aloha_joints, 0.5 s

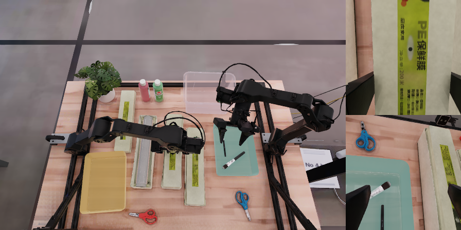R joints -27 84 65 -83 -47 -125, -18 -221 181, -71 20 -67, 5 97 24, 79. L joints -5 133 119 -78 -11 -93, -18 14 86, 20 0 -98, -4 -100 -1, 70. Camera -301 16 1025, 43 0 -90, 0 -100 0
[-0.089, 2.320, 2.071, -1.356, -0.200, -1.631, 0.88, -0.463, 1.460, 1.135, -1.456, -0.816, -2.190, 0.99]

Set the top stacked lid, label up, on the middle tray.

[-0.085, 2.319, 2.054, -1.340, -0.200, -1.623, 1.00, -0.463, 1.460, 1.135, -1.456, -0.816, -2.190, 1.00]
